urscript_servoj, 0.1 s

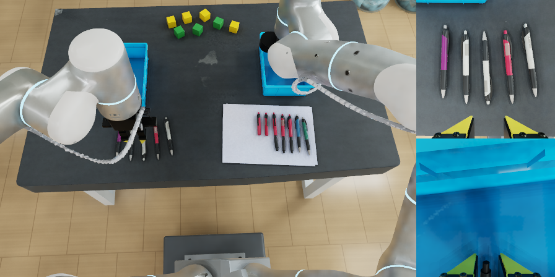R joints 32 -59 -33 90 -26 40 -50, 742 -238 18, 0 0 -100, 99 -15 0, 15. L joints -29 -18 23 116 42 25 -31, 418 239 138, 0 0 -100, 0 -100 0, 23. Camera 72 58 967, 38 -3 -92, -3 -100 1
servoj([0.5653, -1.0260, -0.5726, 1.5725, -0.4550, 0.7029, -0.8790]) # right
rq_move(209) # right
servoj([-0.5002, -0.3198, 0.4011, 2.0265, 0.7264, 0.4340, -0.5462]) # left
rq_move(187) # left

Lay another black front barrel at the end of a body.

servoj([0.5617, -1.0112, -0.5811, 1.5854, -0.4594, 0.7094, -0.8865]) # right
rq_move(210) # right
rq_move(186) # left
